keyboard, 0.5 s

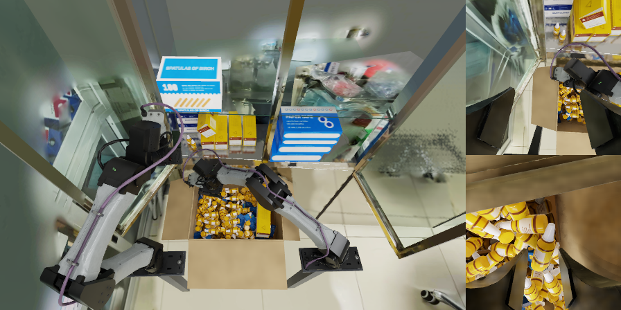R -74 1092 519, -22 96 19, 15 -16 98, 40. L -217 650 448, -2 56 83, 100 2 1, 87. Camera 958, 0 83 55, 100 0 0

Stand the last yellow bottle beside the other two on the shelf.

R> a2 r7 w1 j1 x8
